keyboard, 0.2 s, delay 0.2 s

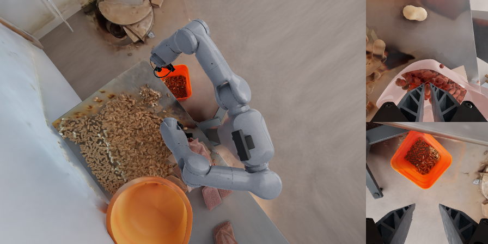R -104 1220 435, 8 98 17, -74 -6 67, 32. L 24 1207 -74, 38 86 -33, 93 -36 12, 6. Camera 1255, 0 100 4, 100 0 0

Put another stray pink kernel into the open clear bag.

L> f1 z13
